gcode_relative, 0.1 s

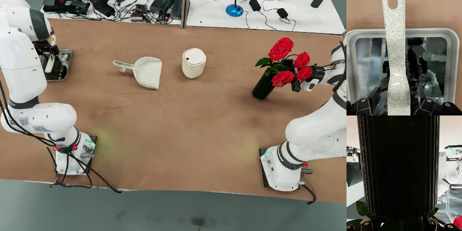R 425 -481 231, 10 100 0, -100 10 0, 62. L 563 847 48, 1 1 -100, 13 -99 -1, 60. Camera -289 14 1030, 45 2 -89, 7 -100 1

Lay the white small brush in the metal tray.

T1 G91 G1 X0.0 Y0.0 Z0.0 A0.0 B0.0 C0.0 S75.4
T2 G91 G1 X-0.2 Y-0.1 Z15.0 A0.0 B0.0 C0.0 S59.7
